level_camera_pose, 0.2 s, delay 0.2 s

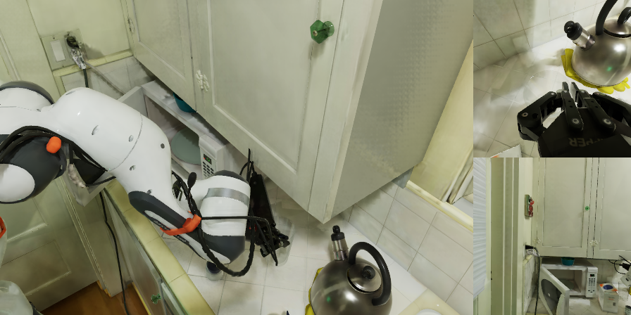R 120 813 614, 75 65 14, 14 6 -99, 9. Camera 944, 0 65 76, 100 0 0
R530703403575565514514506401009

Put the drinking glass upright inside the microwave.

R525700400575565512511506401000
